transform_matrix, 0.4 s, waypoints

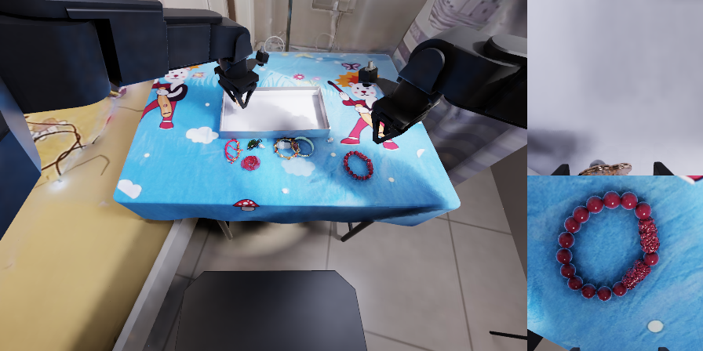R 513 -230 123, 0 0 -100, 57 -82 0, 30. L 700 89 51, 0 -1 -100, -72 -69 1, 35. Base. Camera 217 26 469, 50 -1 -87, -1 -100 0
right matrix: 0.820 0.573 -0.004 0.513 0.573 -0.820 -0.003 -0.230 -0.005 0.000 -1.000 0.123; gripper: 0.030
left matrix: 0.695 -0.719 -0.002 0.700 -0.719 -0.695 -0.008 0.089 0.004 0.007 -1.000 0.051; gripper: 0.035
base: 0.000 0.000 0.000

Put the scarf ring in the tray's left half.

right matrix: 0.818 0.575 -0.013 0.513 0.575 -0.818 0.001 -0.230 -0.010 -0.008 -1.000 0.123; gripper: 0.029
left matrix: 0.693 -0.721 -0.004 0.699 -0.721 -0.693 -0.007 0.088 0.002 0.008 -1.000 0.035; gripper: 0.030
